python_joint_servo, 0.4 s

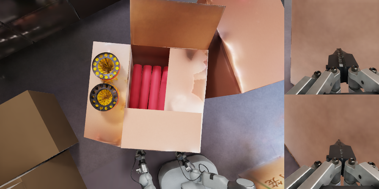R joints -55 82 -55 49 20 19 49, 339 77 373, 86 28 -42, 43 -85 30, 0. L joints 72 -69 -21 -50 -51 -22 22, 430 371 389, 91 -4 -41, 14 -91 38, 0. Camera 723 268 1794, 8 -2 -100, -24 -97 0
right.servo_j([-0.957, 1.431, -0.968, 0.854, 0.344, 0.331, 0.858])
right.gripper.move(0.000)
left.servo_j([1.252, -1.204, -0.373, -0.869, -0.885, -0.384, 0.376])
left.gripper.move(0.000)

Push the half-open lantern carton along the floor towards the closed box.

right.servo_j([-0.983, 1.367, -0.979, 0.851, 0.319, 0.414, 0.874])
left.servo_j([1.295, -1.276, -0.303, -0.902, -0.863, -0.491, 0.282])
